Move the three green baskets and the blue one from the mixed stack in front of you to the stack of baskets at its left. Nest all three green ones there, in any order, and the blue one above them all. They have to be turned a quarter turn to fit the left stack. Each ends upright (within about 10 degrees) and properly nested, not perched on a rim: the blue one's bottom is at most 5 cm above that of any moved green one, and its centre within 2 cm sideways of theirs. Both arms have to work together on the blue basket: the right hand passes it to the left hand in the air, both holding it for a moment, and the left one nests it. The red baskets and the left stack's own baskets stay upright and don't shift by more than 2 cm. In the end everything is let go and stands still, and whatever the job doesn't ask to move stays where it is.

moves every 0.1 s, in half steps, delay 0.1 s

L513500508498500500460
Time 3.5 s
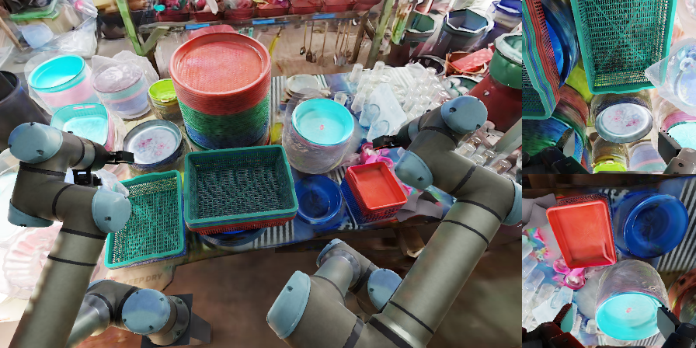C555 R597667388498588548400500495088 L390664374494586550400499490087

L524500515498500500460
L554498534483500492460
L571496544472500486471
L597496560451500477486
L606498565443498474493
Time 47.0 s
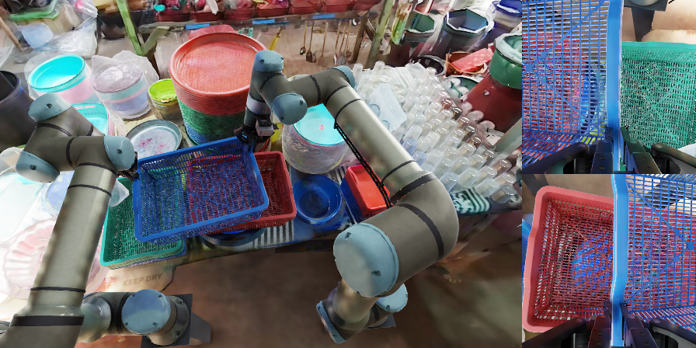C555 R489681398480598492406478475011 L397682372523597505406523474010

R502498500500500500530
R500498500500500500519
R502484500500500500507
R504472501
R520446505
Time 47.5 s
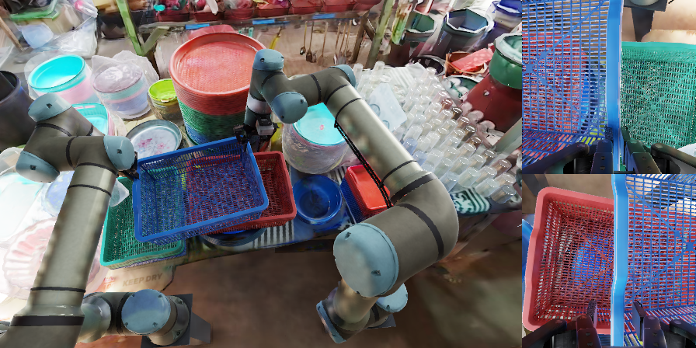C555 R489679398480598492406479475040 L397682372523597505406523474010

R531430506
R570420506
R597422501
R607440501
R595454499
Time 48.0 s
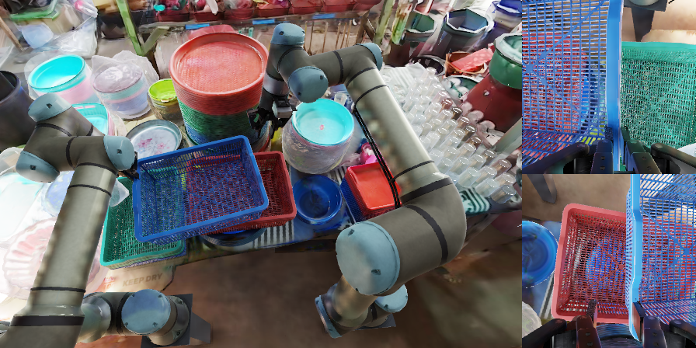C555 R503663399480598492406479475040 L397682372523597505406523474010

R569474500
R549482499
R520492499
R508496499
hold
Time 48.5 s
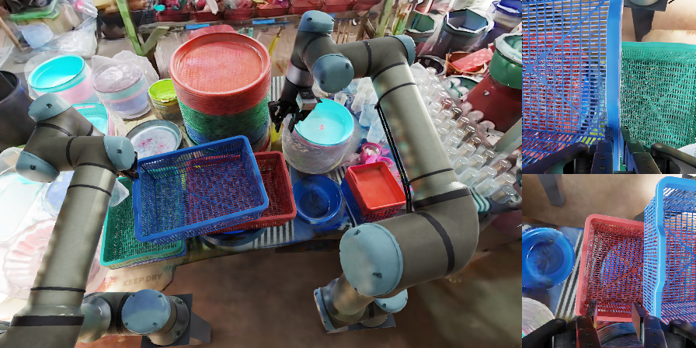C555 R516658399480598492406479475040 L397682372523597505406523474010

hold
L486500498
L472500498
L440502483500492500490
L419504471500486500490
L402506434500466500490
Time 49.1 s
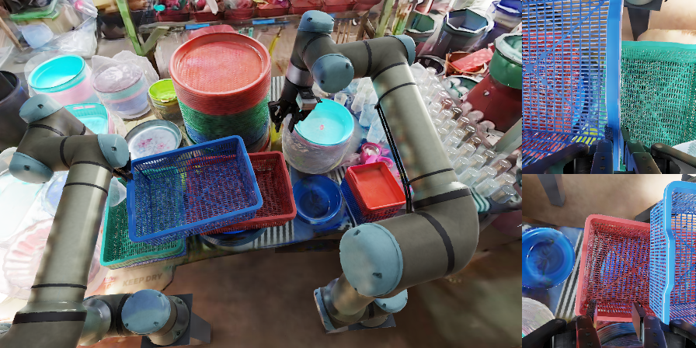C555 R516658399480598492406479475040 L390682371522597506407523471010

L402508408498452500490
L415508385498436498490
L430508383498434498490
L449508386498430498490
L458508393498430498490
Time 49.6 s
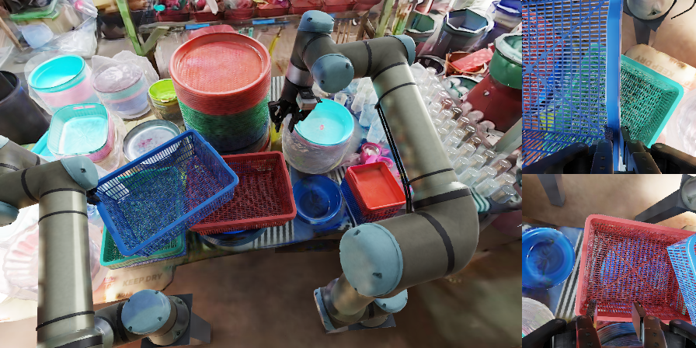C555 R516658399480598492406479475040 L371683349519597514427524435010

L473508405498430498490
L482508413498432498490
L496506427498432498490
L505506436498432498490
L513508451498430498490
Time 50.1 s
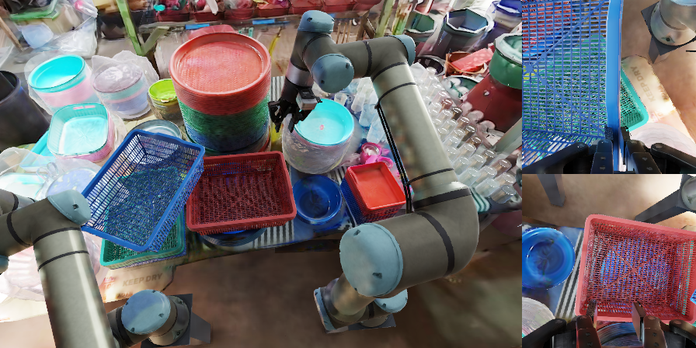C555 R516658399480598492406479475040 L366684329511597522473524407010

L517514462498430498490
L502556484498442498490
L488598498498454500490
L479632507498476500490
L483638506500490500490
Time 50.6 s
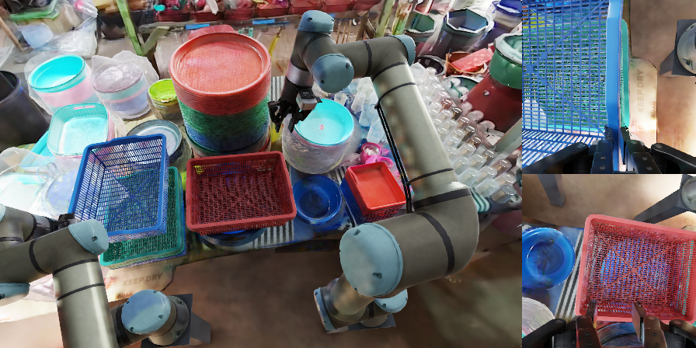C555 R516658399480598492406479475040 L366696324501597523518523404010

L489624505
L498608502
L504592503
L506590501
L504586501
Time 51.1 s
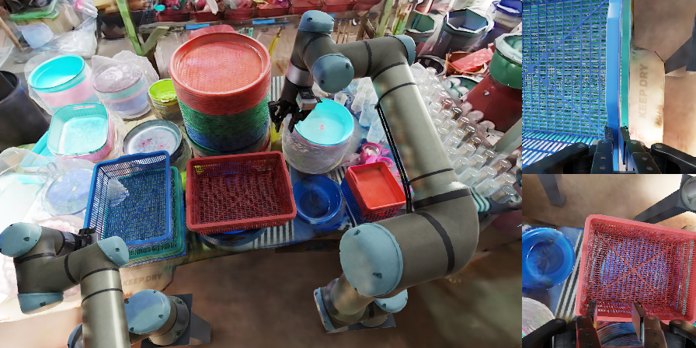C555 R516658399480598492406479475040 L365722325501597524520523405010

L504586501
L504584501
L504582501
L502564498
L502548498
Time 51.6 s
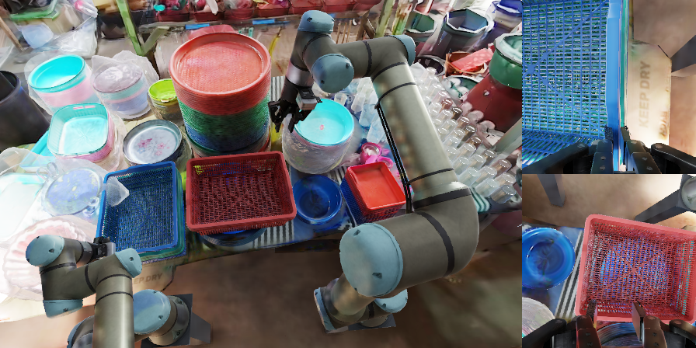C555 R516658399480598492406479475040 L366741325501597524520523405010

L502530500
L502528500
L500516498
L500510498
hold
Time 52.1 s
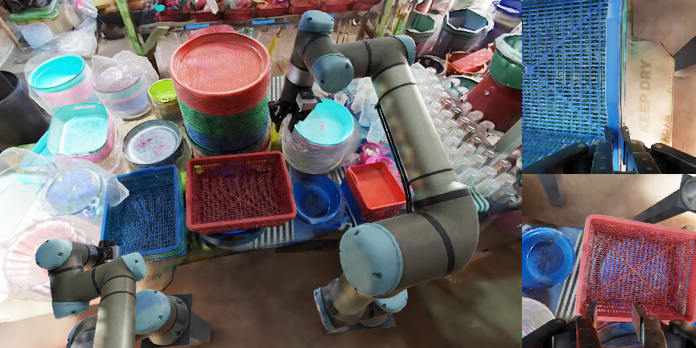C555 R516658399480598492406479475040 L366747325501597524520523405010

hold
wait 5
L500502498500500500529
L500502500500500500529
L500502500500500500529
L500500500500500500518
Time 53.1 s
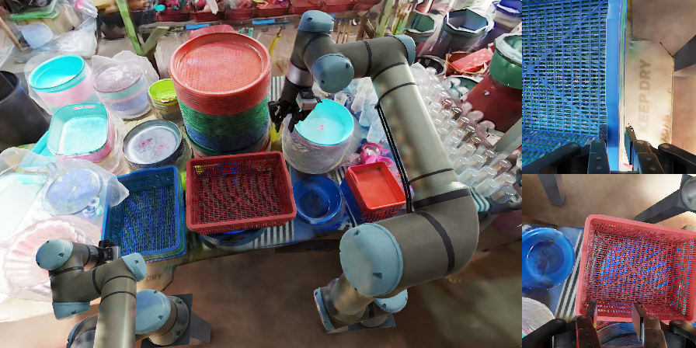C555 R516658399480598492406479475040 L366748325501597523520523405028

L500486498500500500505
L499472496
L497436495
L497414492
L498380488
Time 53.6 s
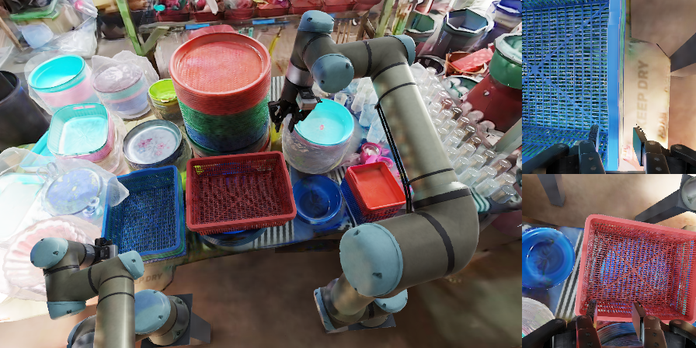C555 R516658399480598492406479475040 L366741324501597523520522405039

L498366486
L498368488
L498386488
L499422492
L499446494
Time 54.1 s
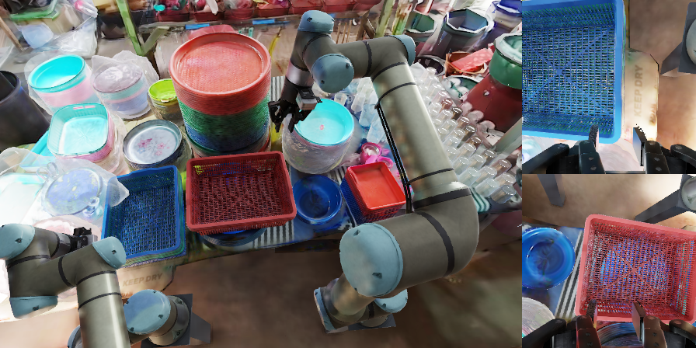C555 R516658399480598492406479475040 L366714321501597523520523405039

L500476498
L498488500
hold
hold
hold
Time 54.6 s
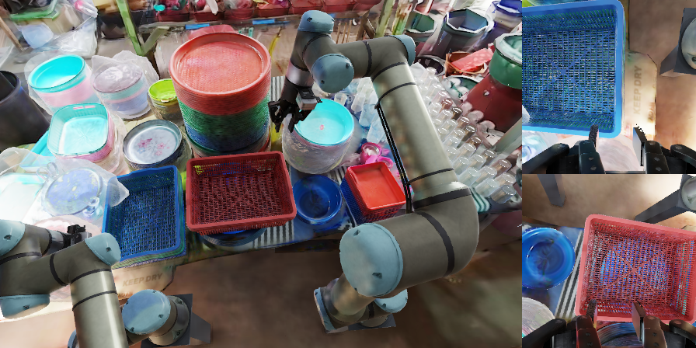C555 R516658399480598492406479475040 L366709321501597523520523405039

hold
hold
hold
hold
hold
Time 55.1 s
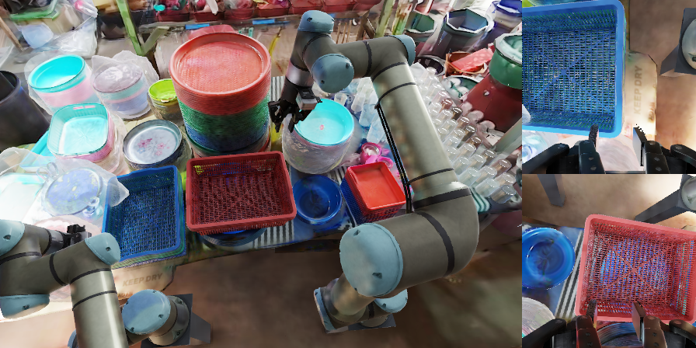C555 R516658399480598492406479475040 L366709321501597523520523405039

hold
hold
hold
hold
hold
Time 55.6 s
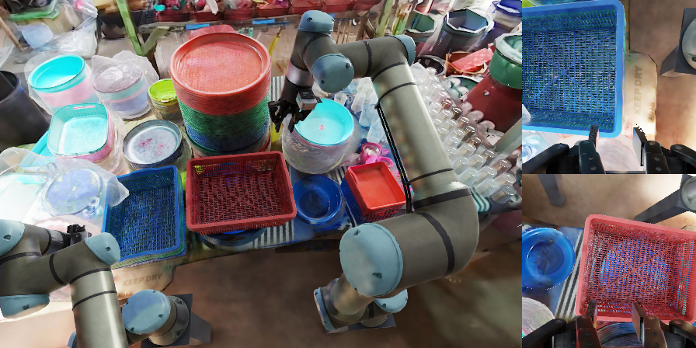C555 R516658399480598492406479475040 L366709321501597523520523405039

done
